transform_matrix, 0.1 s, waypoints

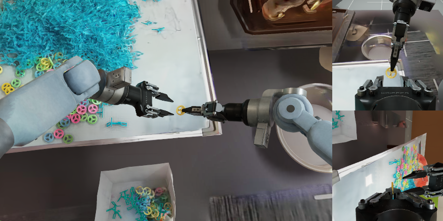R 506 -56 90, 28 86 -43, 4 44 90, 3. L 513 -16 110, -6 -72 -69, -100 9 -1, 37. Camera 134 39 1158, 33 -4 -94, -11 -99 0
right matrix: -0.960 0.035 0.278 0.506 0.265 0.439 0.859 -0.056 -0.092 0.898 -0.431 0.090; gripper: 0.003
left matrix: -0.067 -0.996 -0.062 0.513 -0.689 0.091 -0.719 -0.016 0.722 -0.006 -0.692 0.110; gripper: 0.037

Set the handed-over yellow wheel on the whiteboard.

right matrix: -0.925 0.085 0.371 0.530 0.365 0.473 0.802 -0.046 -0.107 0.877 -0.468 0.078; gripper: 0.000
left matrix: -0.068 -0.996 -0.061 0.514 -0.691 0.091 -0.717 -0.016 0.720 -0.007 -0.694 0.111
